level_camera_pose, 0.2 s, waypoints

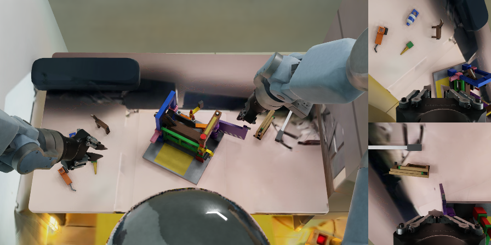R 147 1124 553, -27 95 14, -47 0 -88, 0. L -196 1041 423, 41 86 30, 52 -48 71, 21. Camera 1215, 0 90 43, 100 0 0
R537781388473595514453500412000 L451760356541586530552452571021

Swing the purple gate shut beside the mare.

R536783388473595515453500412000 L451760356541586530552451571022
